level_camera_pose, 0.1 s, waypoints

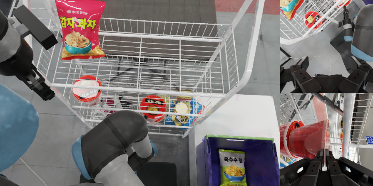R 24 1029 253, 59 27 76, 16 -96 21, 4. L -239 444 197, -3 100 -1, 71 1 -71, 85. Camera 756, 0 93 36, 100 0 0
R506757313559527576516404521004 L440611299497600499571501429085

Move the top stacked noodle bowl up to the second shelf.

R505757313559526576516403521000
